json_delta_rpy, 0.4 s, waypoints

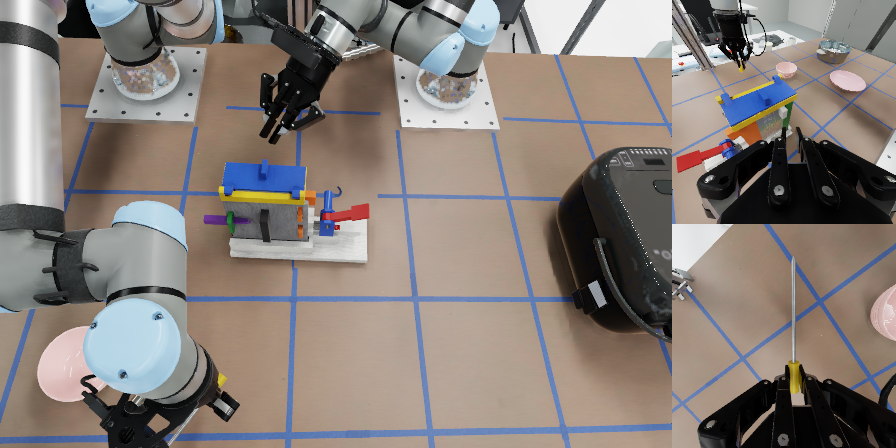R 736 -127 110, 0 3 -100, -59 -81 -2, 16. L 320 -47 212, 57 -52 -63, -64 -77 5, 18. Camera 826 17 823, -47 7 -88, 2 100 7

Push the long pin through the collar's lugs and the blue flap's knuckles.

{"right": {"position": {"x": -121.8, "y": -74.0, "z": 47.2}, "rotation": {"roll": -0.6, "pitch": -0.8, "yaw": 43.6}, "grip": 0.00}, "left": {"position": {"x": -14.8, "y": -20.4, "z": -9.5}, "rotation": {"roll": -2.0, "pitch": -6.5, "yaw": -5.0}, "grip": 0.21}}
